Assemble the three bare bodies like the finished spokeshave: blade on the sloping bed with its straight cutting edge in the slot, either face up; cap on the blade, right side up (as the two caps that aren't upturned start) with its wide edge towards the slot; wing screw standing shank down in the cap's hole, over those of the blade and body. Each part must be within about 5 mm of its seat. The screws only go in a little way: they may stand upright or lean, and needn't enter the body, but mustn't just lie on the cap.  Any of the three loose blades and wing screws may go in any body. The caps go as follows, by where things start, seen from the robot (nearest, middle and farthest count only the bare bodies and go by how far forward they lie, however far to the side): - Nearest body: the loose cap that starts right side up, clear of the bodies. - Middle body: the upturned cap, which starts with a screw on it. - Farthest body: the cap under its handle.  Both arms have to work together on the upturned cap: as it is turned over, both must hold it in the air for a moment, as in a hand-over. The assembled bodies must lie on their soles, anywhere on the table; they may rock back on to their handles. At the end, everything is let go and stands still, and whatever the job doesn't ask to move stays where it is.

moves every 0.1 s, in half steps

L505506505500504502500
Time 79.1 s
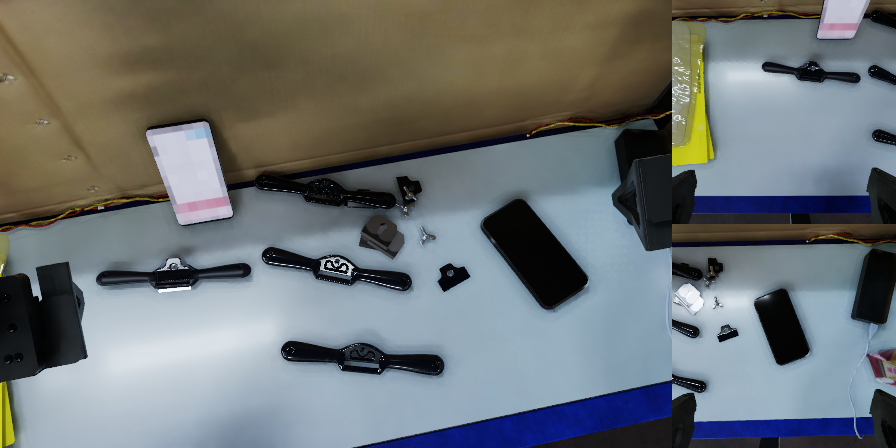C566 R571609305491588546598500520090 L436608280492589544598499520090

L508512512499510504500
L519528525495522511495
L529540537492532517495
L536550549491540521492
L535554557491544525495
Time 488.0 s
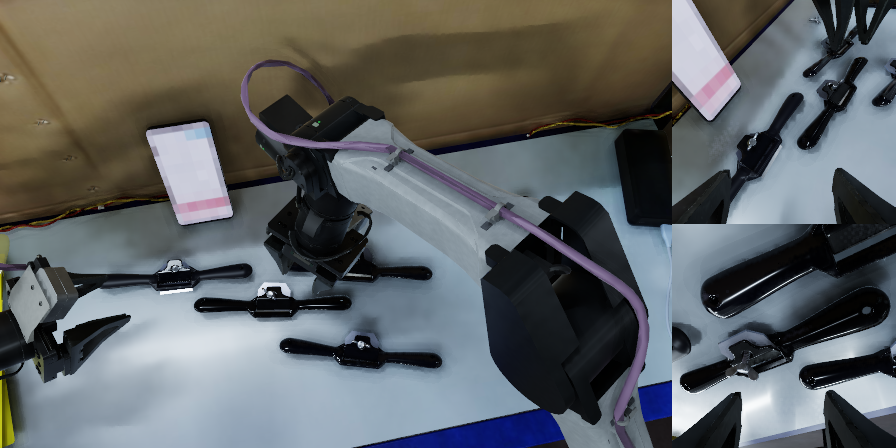C566 R490672305475594475585509448042 L435657295574544550557498418053

R525494555557464512500
R520492558559464513500
R519490562559464513500
R517488565559464513500
R517488565559462513500
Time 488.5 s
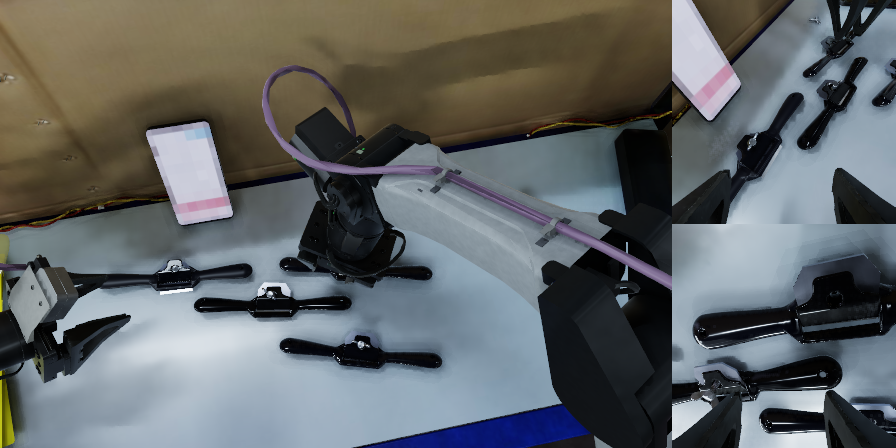C566 R499674309476597495593521471042 L435657295574544550557498418053

R517488565559462513500
R517486565561462513500
R514484567561462513500
R512482568563462514500
R509478570563462514500
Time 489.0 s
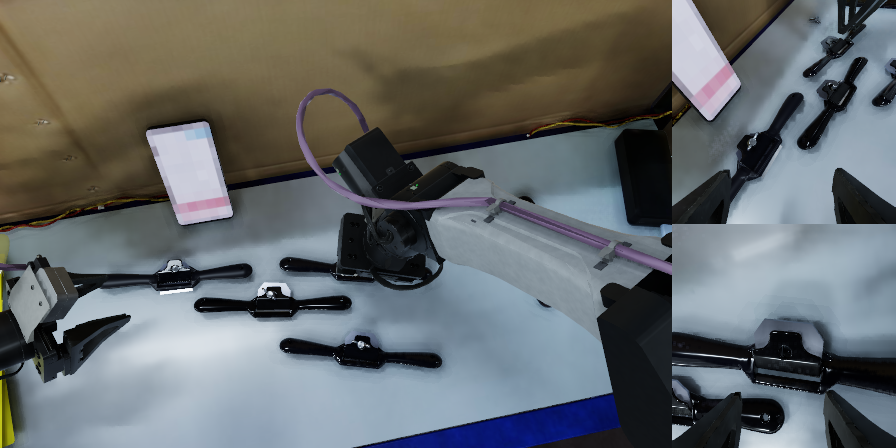C566 R509677313474596514596526499042 L435657295574544550557498418053

R509476570563462514496
R509474572564462514500
R509472574564460514500
R509470574564460514500
R507466573566460516500
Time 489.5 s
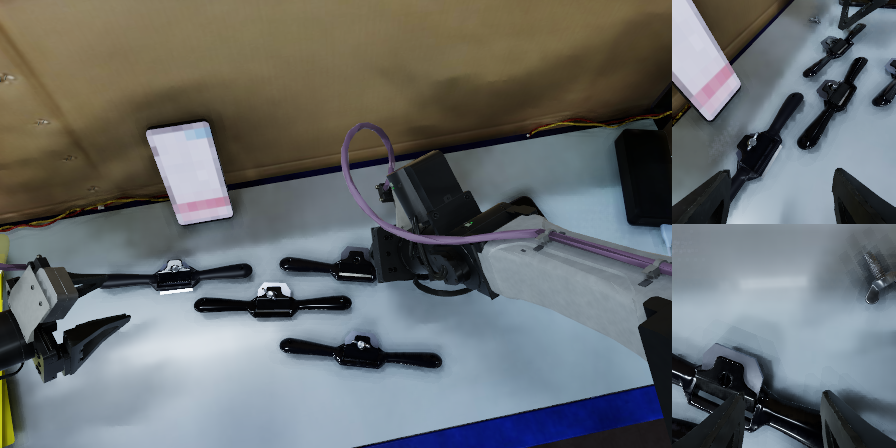C566 R518680319468589532593524526039 L435657295574544550557498418053

R503462570566458516500
R502458568566458516500
R499454569568456517500
R498452567568456517500
R497450563564458516500
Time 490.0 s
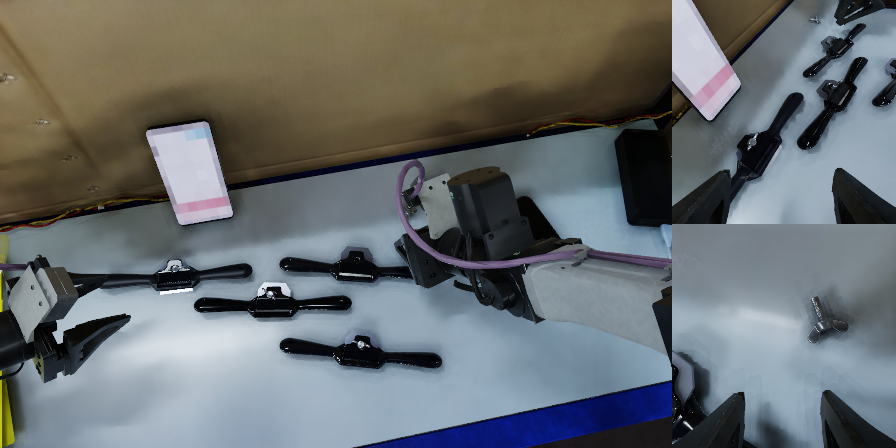C566 R525681324459579545586518548039 L435657295574544550557498418053

R488452555556464514500
R485458548548468513500
R484468537542472513500
R489478532536474512500
R492480529532476511500
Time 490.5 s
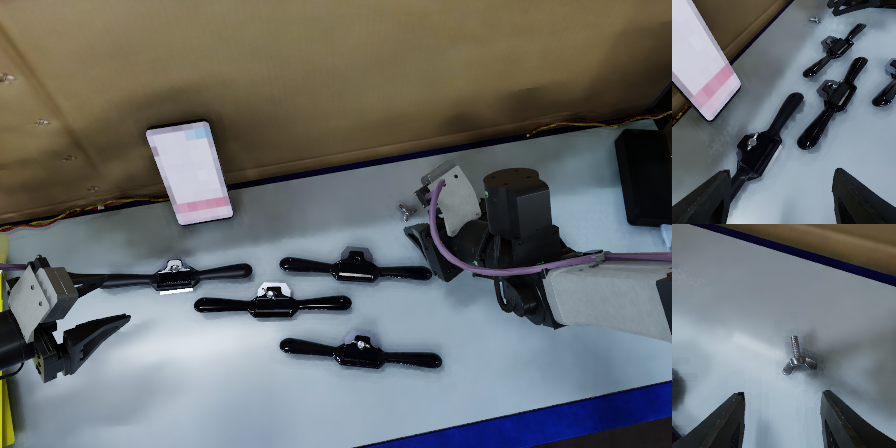C566 R528678330448566555577507564039 L435657295574544550557498418053

R488478526528478510500
R488476526528480510500
R489480522527480510500
R488484518523484509500
R486484515519488508500
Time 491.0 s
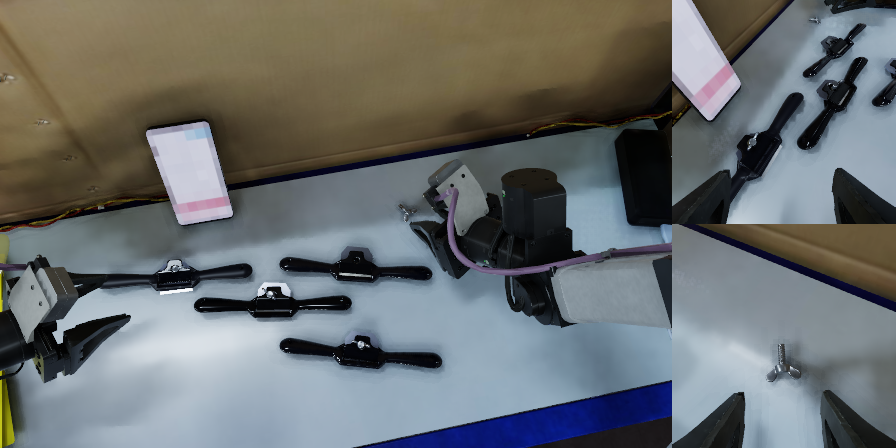C566 R529678332444560556572502569039 L435657295574544550557498418053

R482482515515490507500
R482482515512492509500
R483484513512492509500
R485484513510492508500
R485484513510492508500
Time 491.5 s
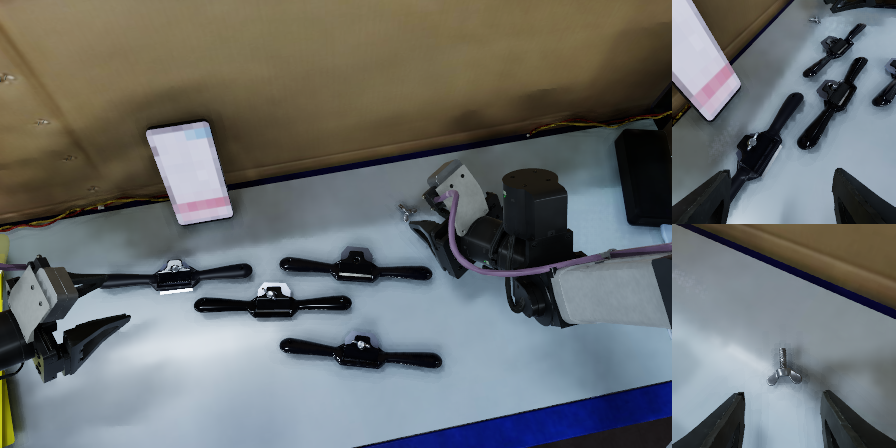C566 R529677332443559557571501570039 L435657295574544550557498418053

R485486513510494508500
R485486513510494508500
R485486513508494508500
R487488512508494508500
R485488511508494508500
R487488512508494508500
R487488512508494508500
R487488512508494508500
R487488512508494508500
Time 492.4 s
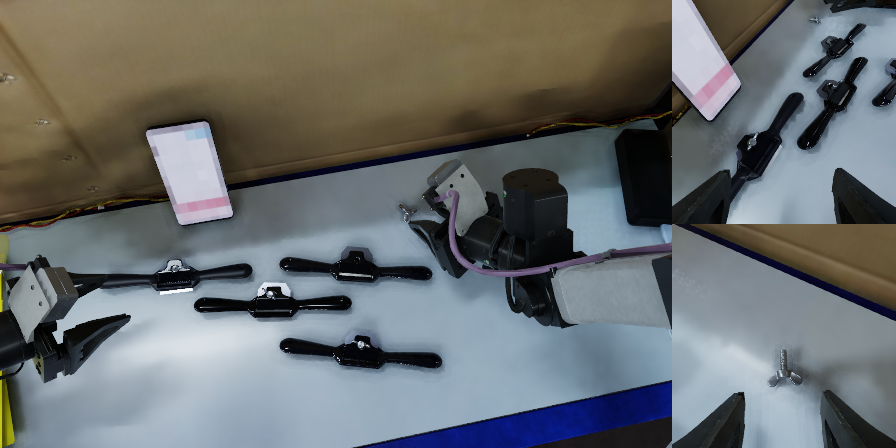C566 R529677332442559557571501571039 L435657295574544550557498418053

R487488512508494508500
R487488512509496506500
R489486512509496506500
R494486511507498504500
R494488509
